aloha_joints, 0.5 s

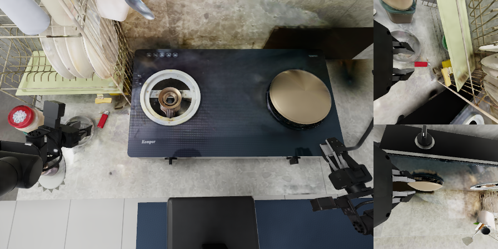R joints 154 -80 -90 -162 18 56 -39, 309 -267 233, 95 19 -23, 23 5 97, 27. L joints 42 125 -25 -93 110 -17 -18, 417 537 99, 53 -17 -83, -30 -95 0, 42. Camera 210 158 826, 28 -1 -96, -2 -100 0
[0.733, 2.188, -0.441, -1.615, 1.919, -0.292, -0.307, 0.40, 2.680, -1.400, -1.576, -2.826, 0.314, 0.975, -0.680, 0.25]

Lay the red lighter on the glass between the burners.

[0.769, 2.179, -0.367, -1.603, 1.919, -0.262, -0.287, 0.39, 2.680, -1.400, -1.576, -2.826, 0.314, 0.975, -0.680, 0.24]
